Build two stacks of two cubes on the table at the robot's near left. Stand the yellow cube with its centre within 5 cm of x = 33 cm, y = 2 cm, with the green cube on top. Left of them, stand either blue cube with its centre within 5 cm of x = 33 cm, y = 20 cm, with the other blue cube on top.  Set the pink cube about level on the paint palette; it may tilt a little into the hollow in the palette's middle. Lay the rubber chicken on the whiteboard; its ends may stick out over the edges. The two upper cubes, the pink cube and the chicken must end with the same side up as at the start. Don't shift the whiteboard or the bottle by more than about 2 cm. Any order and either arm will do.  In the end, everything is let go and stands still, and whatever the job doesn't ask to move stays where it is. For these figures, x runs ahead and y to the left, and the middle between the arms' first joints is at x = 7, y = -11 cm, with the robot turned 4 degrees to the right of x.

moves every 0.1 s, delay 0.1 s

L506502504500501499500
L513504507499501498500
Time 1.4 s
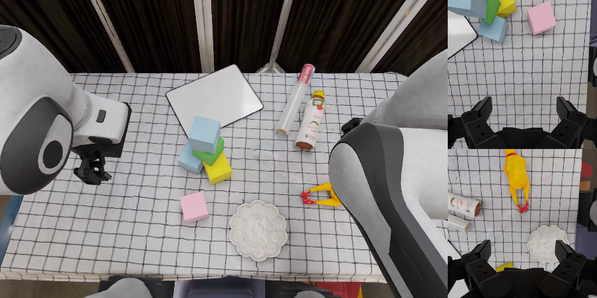C567 R563633293499600501495501400085e559549174 L440635299500600500493500400085e434550181

L525509514499503496500
L537513520498504494500
L538515522497504494500
L541517524496504493500
L542518526496504493500
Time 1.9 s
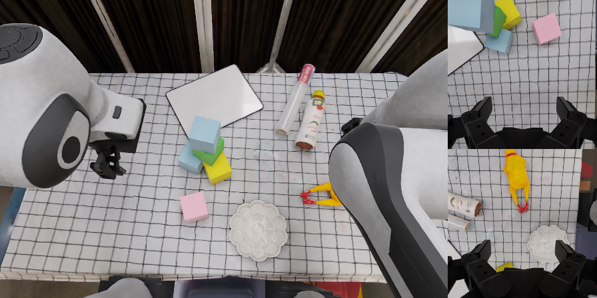C567 R563633293499600501495501400085e559549174 L449637303504600502490502401085e433548185

L543518527496504492500
L545518528496505492500
L545518528496505492500
L545518528497505492500
L545518529497505492500
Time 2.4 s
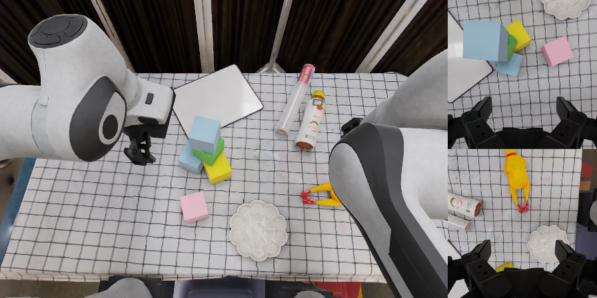C567 R563633293499600501495501400085e559549174 L463643312513599500486502401085e434543200

L545518528497505492500
L542517527496505493500
L533514521497504495500
L528513519497504495500
L525511516497503495500
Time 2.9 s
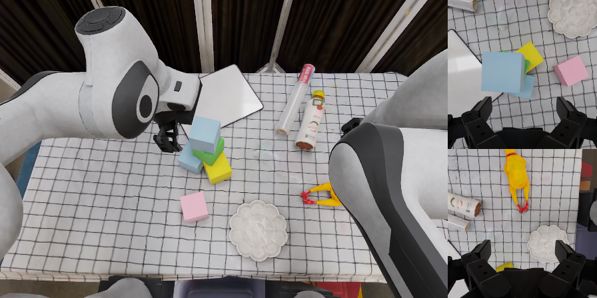C567 R563633293499600501495501400085e559549174 L477647320520598497481501402085e436541214

L523510514498503495500
L521509513498503496500
L519508512498503496500
L516508510498502497500
L514507509499502497500
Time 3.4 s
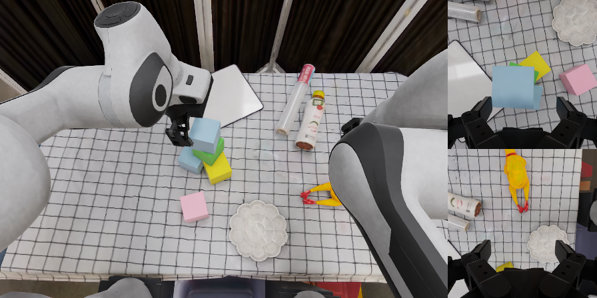C567 R563633293499600501495501400085e559549174 L483649324524597495478500402085e438541221

L513507508499502497500
L514507507499502497500
L514507507499502497500
L512507506499501497500
L509506505
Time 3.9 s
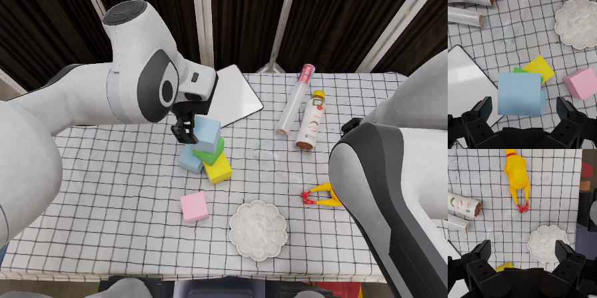C567 R563633293499600501495501400085e559549174 L486650326525597495477501403085e439542224

L507506504
L506505503
L505504503
L505504503
L505504503
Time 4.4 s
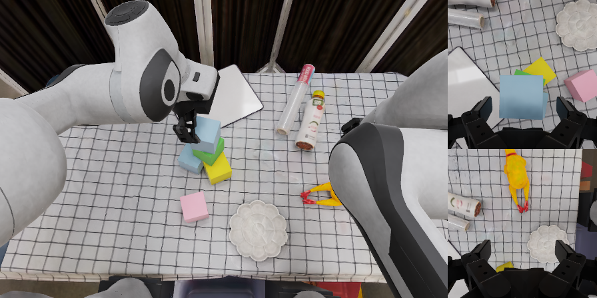C567 R563633293499600501495501400085e559549174 L487651326526596494477501403085e440542225

L503504502
L502502502
hold
hold
L499498499
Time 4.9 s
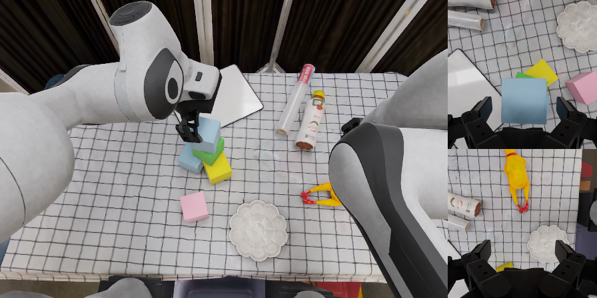C567 R563633293499600501495501400085e559549174 L489652327527596494476500403085e440542227

L498499499
L499499498
L499499498
L499499498
L499499498
L499499498
L499499498
L502508499
L504517501500501501500
L504528501
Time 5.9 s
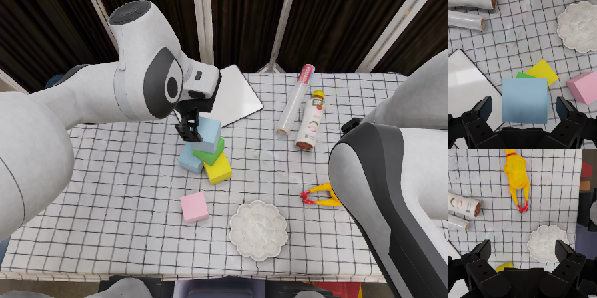C567 R563633293499600501495501400085e559549174 L489652328527596494476500403085e440542228

L503539501
L502543501
L500542500
L500529500
L500516500
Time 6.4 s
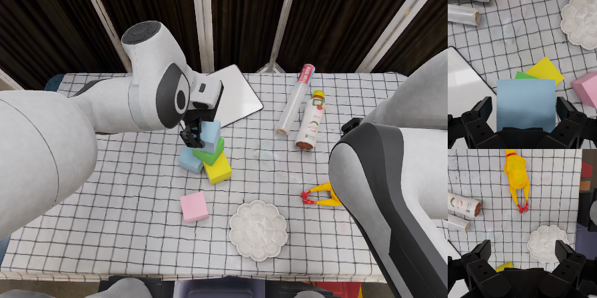C567 R563633293499600501495501400085e559549174 L489663328527596493475500403085e442543233

L501506500
L502501500
L502501500500500500460
L501500500500500500460
L501500500500500500460
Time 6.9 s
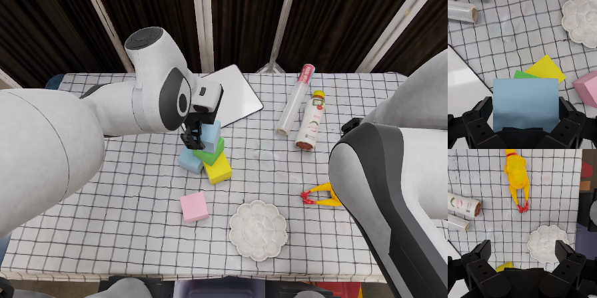C567 R563633293499600501495501400085e559549174 L489666328526596493475499403076e443544235

L501500500500500500460
L501500500500500500460
L501500500500500500460
L500491499500500500460
L498482498
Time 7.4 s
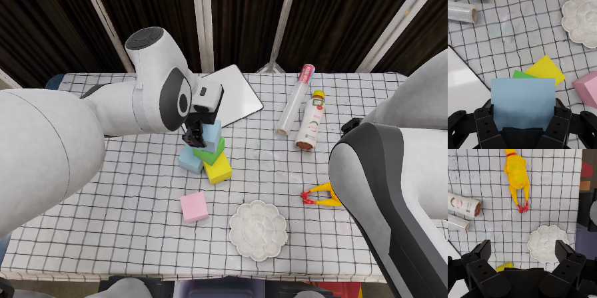C567 R563633293499600501495501400085e559549174 L490665328526596493475499403062e443544235

R493505499499499499500 L495473497
R486509498 L491465495
R473517497499497497500 L480469488500500500490
R463525496499497497500 L469476483500501501490
R458530495499497497500 L463484478
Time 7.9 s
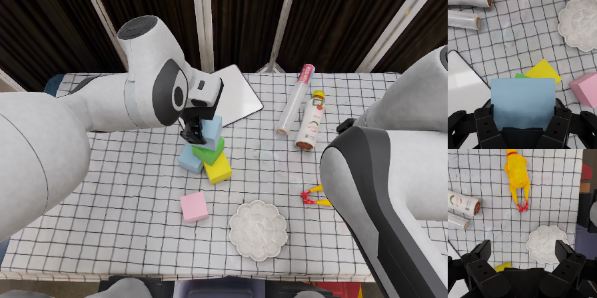C567 R560634293501600501498501400085e559549174 L489658327528596493474501403061e441543230

R455532494499497497500 L455495472500503502490
R455533494499497498500 L451501467500503503490
R455533495499498498500 L448505464500504503490
R465527496 L457504470500503503490
R465528496498499498500 L457505470500504503490
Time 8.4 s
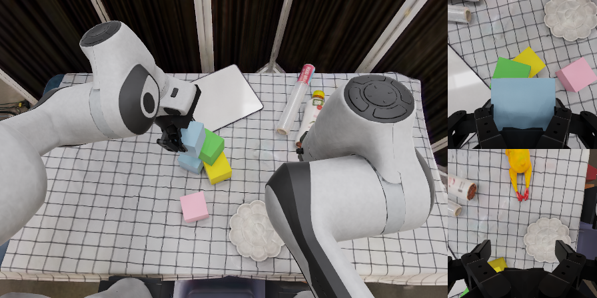C567 R545643291507600502504502400085e559549175 L477656320529595492472501404061e437541221

R463529496498498498500 L456507469500504503490
R457532496498498498500 L453509467500504503490
R463528496 L459508471500503503490
R462529495498499499500 L459509470500503503490
R462530495498498499500 L458510470500504503490
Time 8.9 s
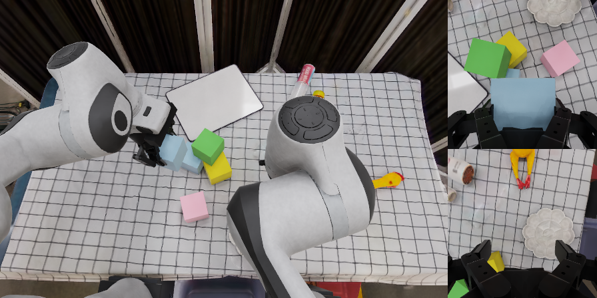C567 R533651290512599503509502400085e558547180 L465660312529595491469500405061e434541214

R458532495498498498500 L455512468500504503490
R464528495 L461509472500504502490
R462529494498499498500 L461511472501504502490
R461529495498499498500 L460512471501504502490
R456530496498498498500 L456515469501504503490
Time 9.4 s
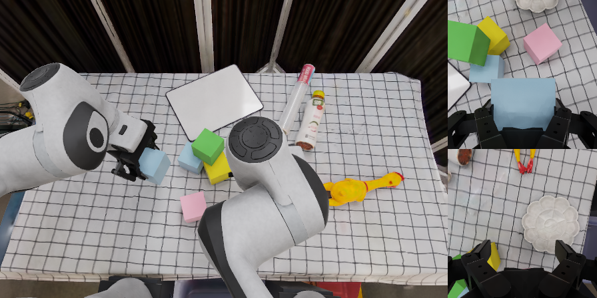C567 R521659288515599504513502401085e555545187 L453664304528595490466500406061e432542208

R463525497498498498500 L463512473501503503490
R463526498498498497500 L463514474501503502490
R462528499498498496500 L463516474502503502490
R458531498498497496500 L459519472502504503490
R464527498498498497500 L465516475502503503490
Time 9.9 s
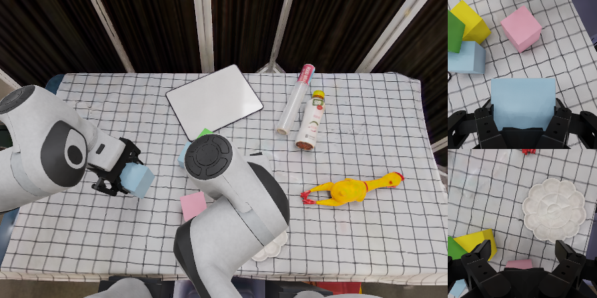C567 R509667286519598506518503402085e552543197 L441670295528595488463500407061e431542205

R463528499498498498500 L466518475501503502490
R463529500498498497500 L466520475502503502490
R459531500498498497500 L462523473502503502490
R465527499498499498500 L468520477501503502490
R464528499497499498500 L469525477500503502490
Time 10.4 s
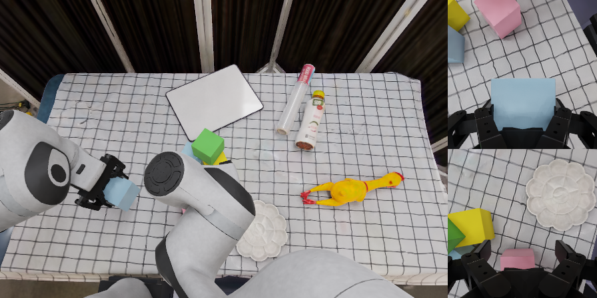C567 R496675285523597508523503403085e548543211 L430677288528595489460501408061e430543204

R466527499498498498500 L470530479500503503490
R466527499498498498500 L470534480499503503490
R472523498498499498500 L474530482498503503490
R478519497497500498500 L480530486498503503490
R483515498498501498500 L485528490498503503490
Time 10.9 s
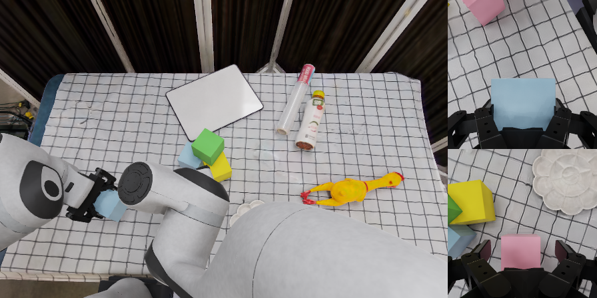C567 R486682284524597509527502404085e545545226 L422685282527596490459502409061e429542208

R487512498 L488527492498502503490
R489510498 L492525493
R491509497 L495521495
R494508498 L498518496
R496507498 L499516497
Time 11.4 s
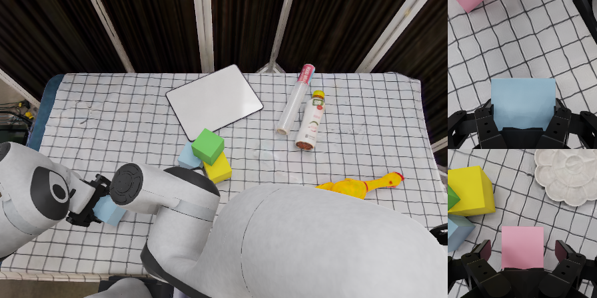C567 R482684284524597509527502404085e543546232 L419693280525596489457500409061e428542218

R497506499 L499515498
R498506499 L498515499
R498505499 L498514498
R498505498 L497511498
R498505499 L497508499
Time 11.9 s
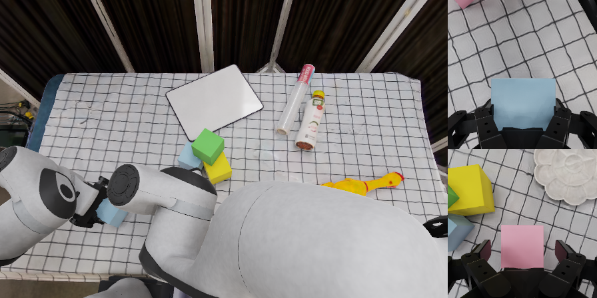C567 R481685284526596508526501404085e543547233 L419697280525596489457501410061e428542223

R499503500 L497506500
L497504501
L497503501
R501498501 L497503501
R501498500 L498503501
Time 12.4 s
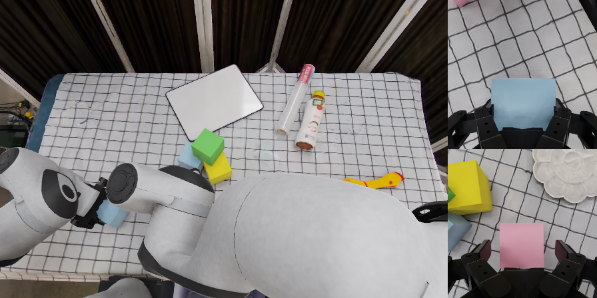C567 R481686283526596507526500403085e542548236 L419698280525596488457500410061e428542225

R501498500 L498503501
R501498500 L499502501
R501498500
R501498500
R501498500
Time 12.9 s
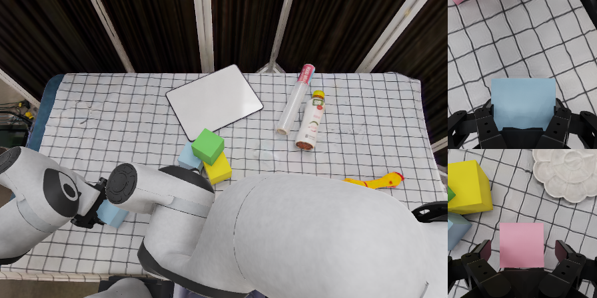C567 R481686283526596507526500403085e542548236 L418699280524596488457499410061e428542227

R502498500
R502498500
R499507502
R496516503500499500500
R496528502
R494539499
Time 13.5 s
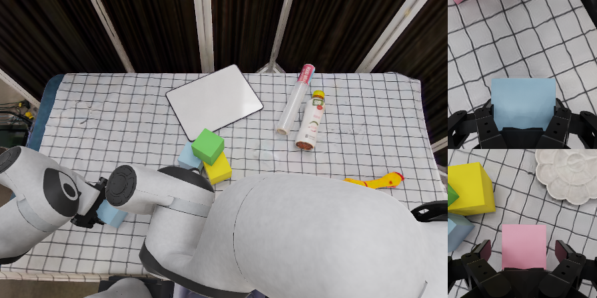C567 R481687285527596510527502404085e542548237 L418699280524596488457499410061e428542227

R493544497497501502500
R491545497496501502500
R491533498496501502500
R490521499497501502500
R490511500498501503500
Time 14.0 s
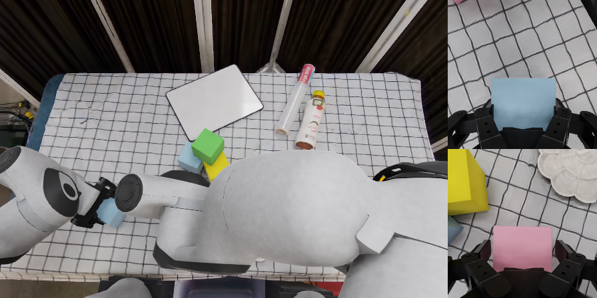C567 R482698284529595509527501404085e539553245 L418699280524596488457499410061e428542227

R491506500499501503500
R492504500499501503460
R493505499499500503460
R493505499499500502460 L500499500501500499524
R495505498499500502460 L500499500501500499524
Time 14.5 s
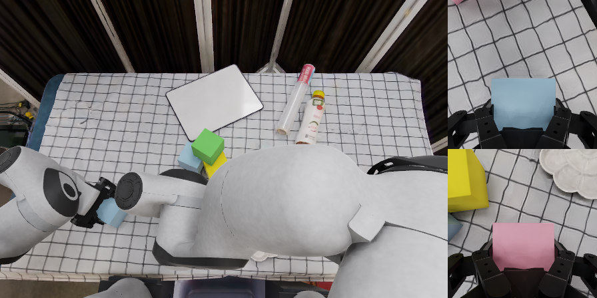C567 R481699285528596509527501404064e539554247 L418699280524596488457499410061e428542227

R496505498499501502460 L500499499500500500524
R497504498499501501460 L500498499500500500518
R500496498499500501460 L504494495500500500506
R502487497 L507489491
R507478496499501501490 L507472491
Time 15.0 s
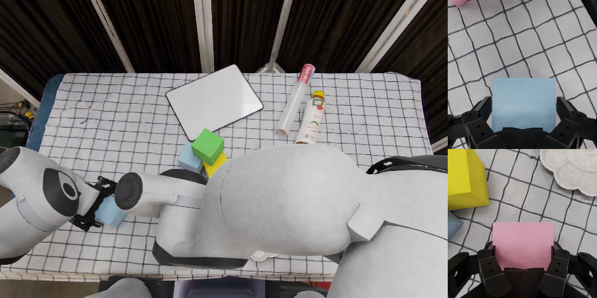C567 R480699284527596509527501404059e539553247 L419698280525596488457500410085e428542225

R512469494499502500490 L506456492
R527465491499505500490 L509454501
R542463487501507499490 L513458508
R555464484502508498490 L515467512502500502500
R562468482503508497490 L518477517
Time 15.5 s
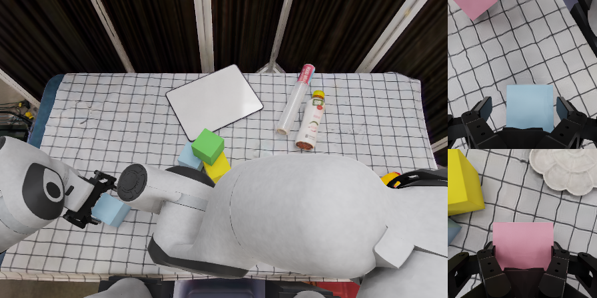C567 R482694282525597503519498402059e541550241 L422686281527596489456502410085e428542210

R564473481503508497490 L519482523498502503500
R564476481503509498490 L521484530497502503500
R551481485503506498490 L518488526497501502500
R551484486503507499490 L521490527497500502500
R553486486503508499490 L524492526497500501500
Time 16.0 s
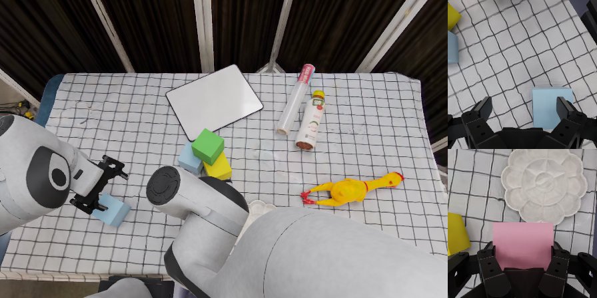C567 R499688277527596500507498400059e546544223 L429678289526596490453503412085e429542206

R558488484502509499490 L528493528496500501500
R550489488503507499490 L523496522496500502500
R549491487503507499490 L526496524496500502500
R548493486503507500490 L530495525496500502500
R551495484502508500490 L536494528496500501500
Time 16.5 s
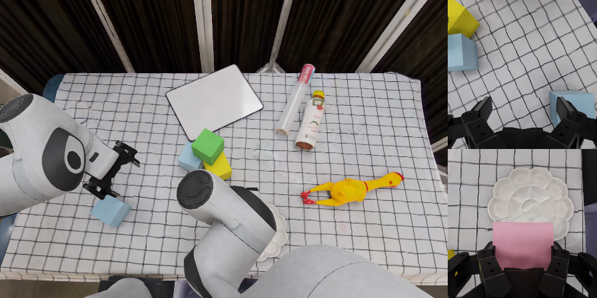C567 R513687273528596497496498400059e548542212 L437674298525596490451504413085e430542210

R544495486502506500490 L532495524496500501500
R536498489503505500490 L534496525496500502500
R527501491503503500490 L536497525496500502500
R524504492502503500490 L540496527496501502500
R521503493502503500490 L534498523496500501500
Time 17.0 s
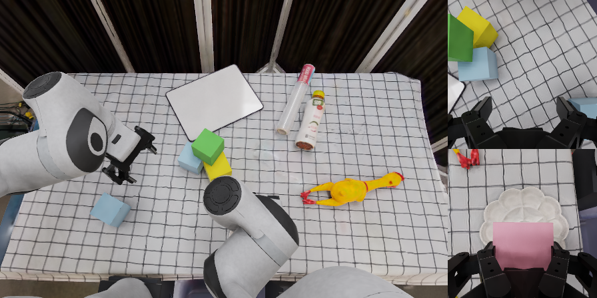C567 R523689270527596496489499401059e550542206 L449670306525596490450504414085e432541215

R518505495502503500490 L536499523496500501500
R515506497 L538499523496500501500
R513509498 L543498524496501502500
R512508497 L537499520496500502500
R510507497 L540500520496500502500
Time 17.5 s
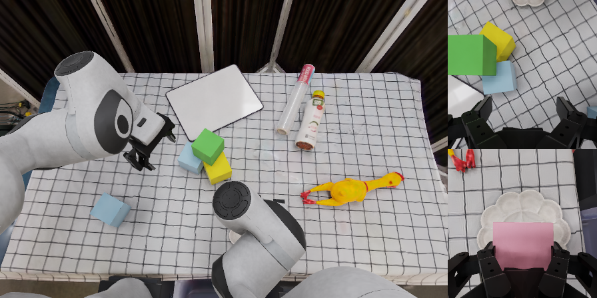C567 R526691269526596497488500401059e550542206 L462667314524596489447503415085e435542222

R509505496 L542502520496500501500
R508503497 L545502521496500501500
R508502497 L539503518496500501500
R508502497 L537505516496500501500
R508502497 L534506513497500501500
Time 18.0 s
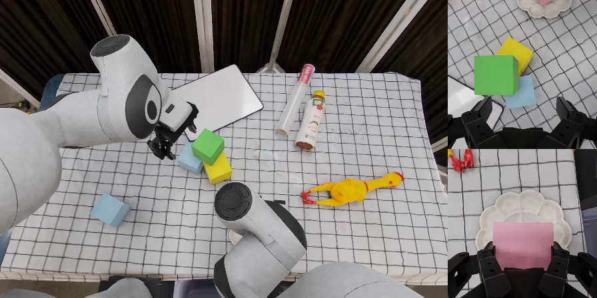C567 R527693269526596497487500401059e550542208 L475665320524596487445503417085e438542228

R506501498 L531507511497499501500
R504500499 L528507510497499501500
R502499500 L525506509497499501500
R501498501 L521506508497499501500
R500498501 L519508506497498501500
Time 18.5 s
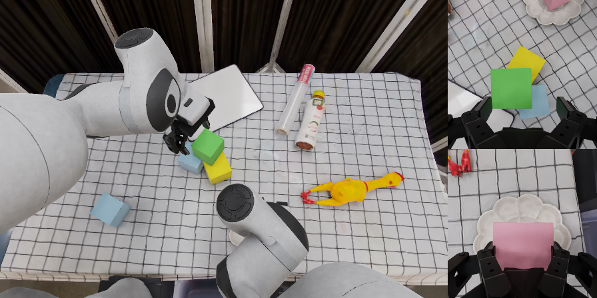C567 R528693268527596496486500401059e549542208 L484665323524596487443503418085e441543233

R500498501 L517510505497498501500
R500498501 L516511504497498501500
R501498501 L516512504497498501500
R501498501 L515511505498498502500
R501498501 L513510505498498502500
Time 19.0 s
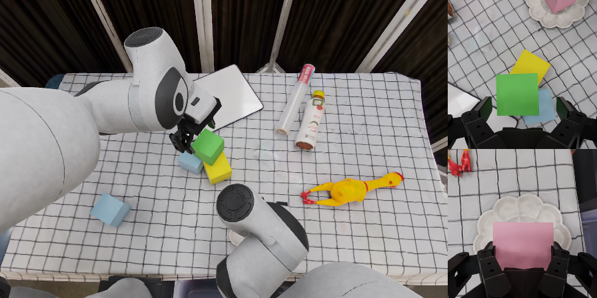C567 R528693268527596496487500401059e549542208 L487667324524596486443502418085e443544235

R501498501 L511508505
R501498501 L509507504
R501498501 L508507504
R501498501 L508507503
L508507503
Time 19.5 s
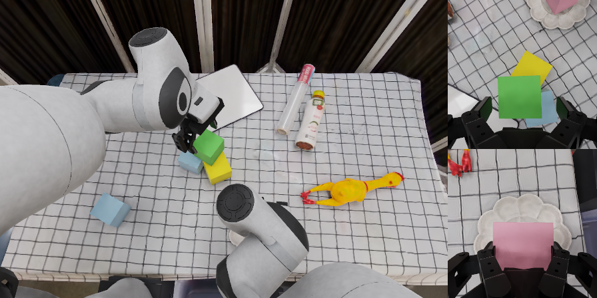C567 R528693268527596496487500401059e549542207 L488667324524596485443501418085e443544237

L507506503
L504505503
L501503503
L499501502
L498499501
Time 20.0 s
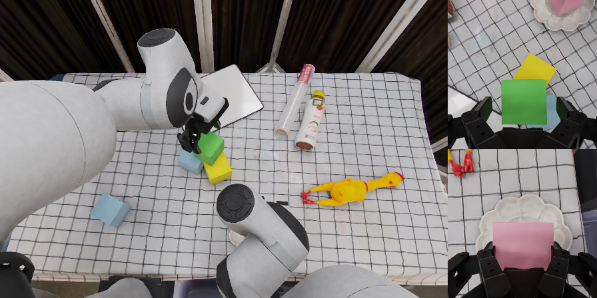C567 R528693269527596497486501401059e549542207 L490669325523596484445499417085e445545239

L497498500
L497498499
L497499499
L497499499
L497499499
L497499499
L497499499
L498499499
L498498499
L498498499
